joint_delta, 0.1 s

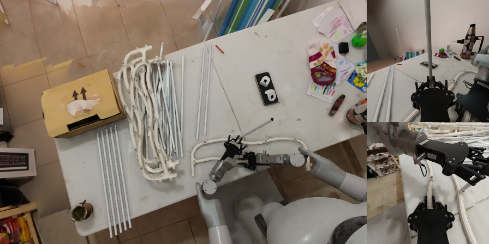R joints -21 28 -27 -103 -1 9 30, 271 -13 16, 39 75 -53, 89 -46 -1, 16. L joints 8 12 19 -82 -9 -20 -44, 372 -32 116, 48 -88 0, -88 -48 0, 10. Camera 366 258 1231, 17 -9 -98, -46 -89 0

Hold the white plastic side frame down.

R500500500500500500500484 L495496502520500485498490
